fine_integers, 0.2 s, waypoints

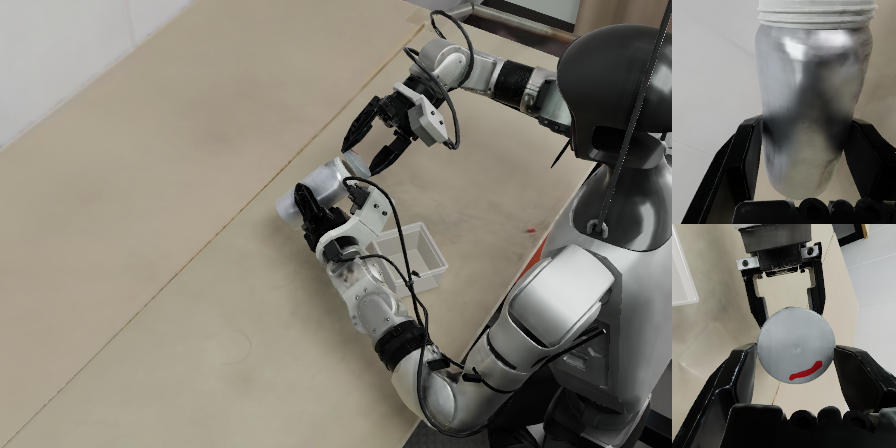R 358 -20 147, 20 84 -50, 51 35 79, 49. L 394 42 98, 84 -54 -8, -36 -45 -81, 48. Camera -181 763 1036, 41 -55 -73, -80 -60 0
35789,-1983,14724,-8553,-24974,-15103,4940,39438,4159,9841,-15428,14679,-19377,4827

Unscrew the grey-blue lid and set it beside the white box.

36032,-2257,15221,-8861,-24637,-15389,708,39527,4235,10030,-15426,14636,-19428,441
